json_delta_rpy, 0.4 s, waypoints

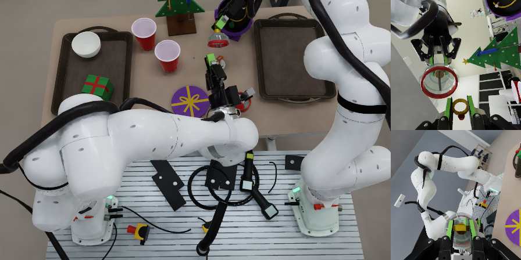R 462 -76 293, -78 61 -12, 40 34 -85, 29. L 377 -45 233, 94 20 29, 24 24 -94, 27. Camera -223 25 1105, 38 -1 -93, -6 -100 -1

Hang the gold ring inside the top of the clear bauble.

{"right": {"position": {"x": 1.0, "y": 8.3, "z": -2.2}, "rotation": {"roll": 0.0, "pitch": 0.0, "yaw": -0.1}, "grip": 0.00}, "left": {"position": {"x": -15.4, "y": -8.4, "z": 15.4}, "rotation": {"roll": 10.4, "pitch": -6.4, "yaw": -9.2}, "grip": 0.00}}
